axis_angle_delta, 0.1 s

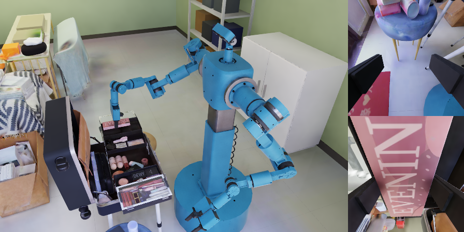R 593 -397 167, 9 0 -100, -2 100 0, 65. L 331 409 14, 74 -1 -67, -2 -100 0, 72. Base. Camera 668 1195 1284, -25 -79 -56, -95 30 0

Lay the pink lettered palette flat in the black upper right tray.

right position: 0.0 0.0 -1.2; gripper: 5.3
left position: 0.0 0.0 0.0; rotation: -0.20 0.91 -0.36 0.1
base: 0.0 0.0 0.0
